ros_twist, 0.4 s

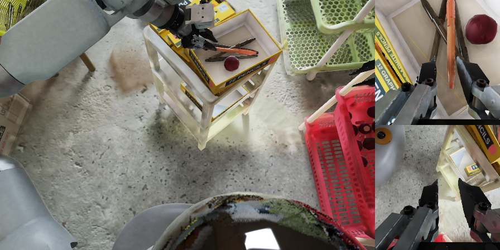R 433 -280 699, -5 63 -78, 97 23 12, 22. L 556 16 597, 16 -62 -77, -99 -7 -15, 23. Camera 115 38 1232, 32 3 -95, 11 -99 0

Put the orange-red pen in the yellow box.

right_twist: {linear: {x: 0.000, y: 0.000, z: 0.000}, angular: {x: 0.00, y: 0.00, z: 0.00}}
right_gripper: {position: 0.023}
left_twist: {linear: {x: -0.010, y: 0.031, z: 0.092}, angular: {x: 0.00, y: 0.00, z: 0.00}}
left_gripper: {position: 0.023}
